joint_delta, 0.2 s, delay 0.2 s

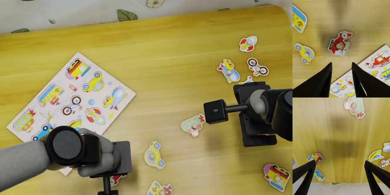R joints -53 74 -75 -141 -6 58 -58, 292 -188 137, -5 0 -100, 100 -2 -5, 89. L joints -69 62 -99 -125 -52 -21 -54, 233 128 89, 0 0 -100, 0 100 0, 35. Camera 128 55 869, 31 -3 -95, -9 -100 0

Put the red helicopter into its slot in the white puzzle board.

L509438492544388389555501
